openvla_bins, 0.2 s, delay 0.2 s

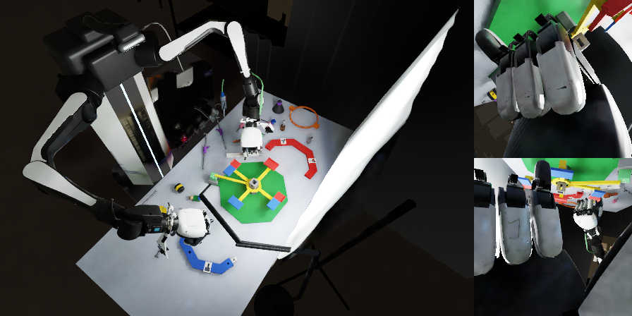R -159 251 864, -13 10 99, -99 6 -13, 95, tips 35 127 69, 35 6 77, 23 74 8, 39 72 -5, 53 72 -17. L 45 -32 1197, -49 49 72, 6 84 -54, 34, tips 30 -101 72, 31 -42 75, 20 -74 9, 32 -73 -5, 47 -73 -20. Camera 1024, 0 -54 -84

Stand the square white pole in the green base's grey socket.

128 128 128 128 128 128 255 128 128 128 128 128 128 128 128 128 128 128 128 128 128 128 128 130 132 128 128 128 83 128 128 128 128 128 128 128 128 128 128 128 128 128 128 128
